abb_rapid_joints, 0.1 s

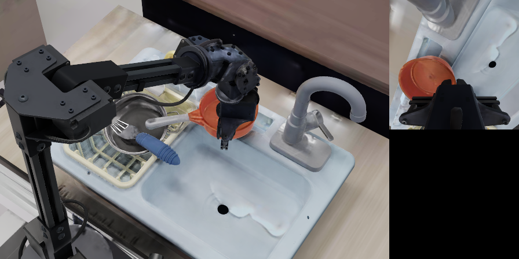R joints -11 3 25 7 56 46, 296 -45 88, 7 5 -100, -88 -48 -9, 7. Camera -161 -312 794, 49 35 -80, 58 -82 0
MoveAbsJ [-11.0,2.7,24.5,7.1,55.6,46.3], vmax, fine, tool0;
g_MoveTo 7.4;

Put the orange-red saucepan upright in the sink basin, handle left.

MoveAbsJ [-12.7,-0.9,25.3,8.4,57.4,46.5], vmax, fine, tool0;
g_MoveTo 0.0;
